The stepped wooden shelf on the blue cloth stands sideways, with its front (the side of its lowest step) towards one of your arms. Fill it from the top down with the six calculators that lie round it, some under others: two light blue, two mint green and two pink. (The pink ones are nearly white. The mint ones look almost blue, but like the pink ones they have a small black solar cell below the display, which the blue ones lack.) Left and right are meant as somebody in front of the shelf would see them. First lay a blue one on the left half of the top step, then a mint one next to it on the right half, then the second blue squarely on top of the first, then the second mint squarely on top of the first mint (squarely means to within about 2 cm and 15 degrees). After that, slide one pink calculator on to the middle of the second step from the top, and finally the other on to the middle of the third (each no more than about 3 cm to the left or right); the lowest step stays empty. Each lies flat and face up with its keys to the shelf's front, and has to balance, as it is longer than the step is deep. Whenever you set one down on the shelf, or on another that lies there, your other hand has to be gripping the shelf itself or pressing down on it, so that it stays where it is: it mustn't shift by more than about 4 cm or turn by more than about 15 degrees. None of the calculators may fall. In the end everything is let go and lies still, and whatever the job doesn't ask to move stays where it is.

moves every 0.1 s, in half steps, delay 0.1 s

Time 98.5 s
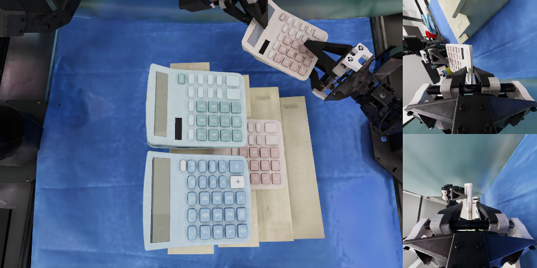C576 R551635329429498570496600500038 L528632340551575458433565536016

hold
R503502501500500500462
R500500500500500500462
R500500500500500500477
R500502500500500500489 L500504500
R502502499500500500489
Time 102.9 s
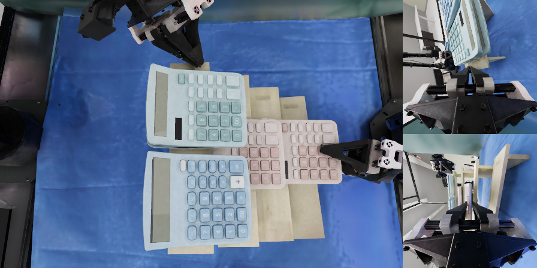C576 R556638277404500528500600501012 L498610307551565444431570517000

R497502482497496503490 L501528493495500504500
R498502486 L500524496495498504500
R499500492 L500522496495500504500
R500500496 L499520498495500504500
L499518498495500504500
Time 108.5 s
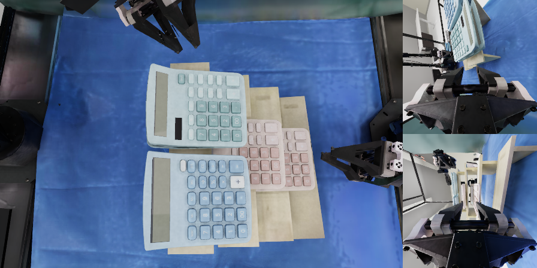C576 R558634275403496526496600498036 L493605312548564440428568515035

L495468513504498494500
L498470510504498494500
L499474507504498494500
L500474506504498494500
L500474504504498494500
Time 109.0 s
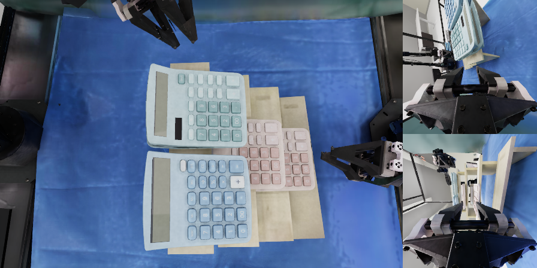C576 R558634275403496526496600498036 L492604313548564440428568515035

L500474506504498494500
L500478504505498496500
L499488503
L499494503
hold
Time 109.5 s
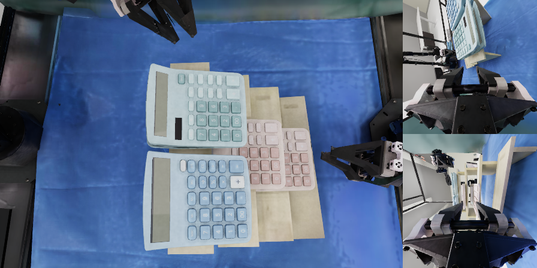C576 R558634275403496526496600498036 L492601314550564442429569516035

hold
hold
hold
hold
hold
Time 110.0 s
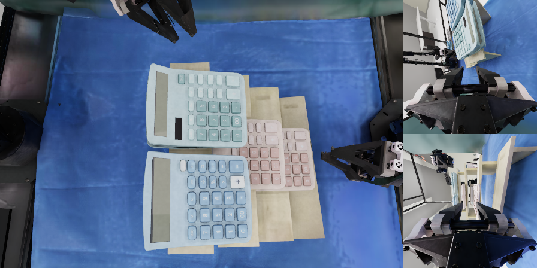C576 R558634275403496526496600498036 L492601314550564442429569516035

hold
hold
hold
hold
hold
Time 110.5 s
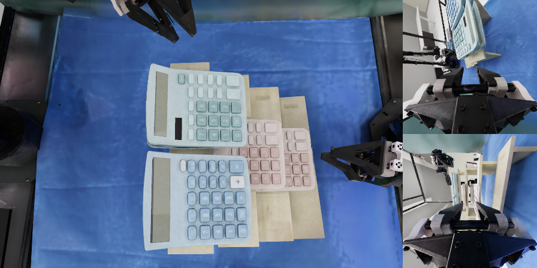C576 R558634275403496526496600498036 L492601314550564442429569516035

hold
hold
hold
hold
hold
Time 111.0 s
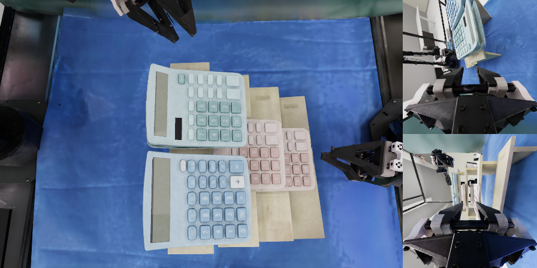C576 R558634275403496526496600498036 L492601314550565442429569516035

done
